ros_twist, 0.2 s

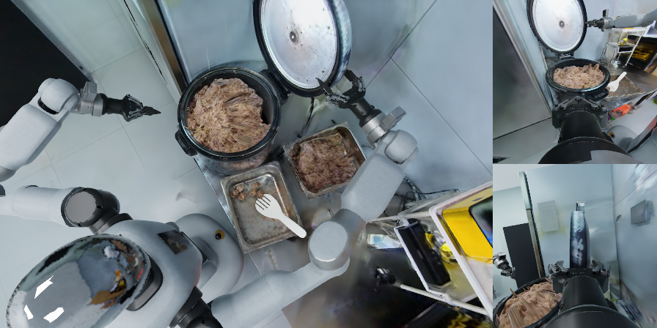R 751 9 505, 21 98 0, 97 -21 -14, 90. L 329 396 328, 65 -50 -57, -61 -79 0, 0. Camera 223 -134 1219, 20 18 -96, 68 -73 0

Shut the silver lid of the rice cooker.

right_twist: {linear: {x: -0.032, y: 0.009, z: 0.011}, angular: {x: -0.01, y: -0.13, z: 0.00}}
right_gripper: {position: 0.073}
left_twist: {linear: {x: 0.000, y: 0.000, z: 0.000}, angular: {x: 0.00, y: 0.00, z: 0.00}}
left_gripper: {position: 0.000}
